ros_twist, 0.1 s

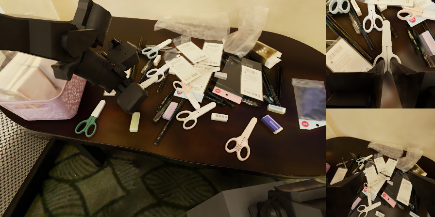R 352 -224 274, 76 2 -65, 3 -100 0, 85. L 348 15 43, 27 -42 -87, -85 -53 0, 10. Camera 29 -26 405, 56 -8 -83, -15 -99 0

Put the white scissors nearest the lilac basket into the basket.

right_twist: {linear: {x: 0.000, y: 0.000, z: 0.000}, angular: {x: 0.00, y: 0.00, z: 0.00}}
right_gripper: {position: 0.085}
left_twist: {linear: {x: 0.101, y: 0.071, z: 0.067}, angular: {x: 0.29, y: -0.15, z: -0.17}}
left_gripper: {position: 0.000}
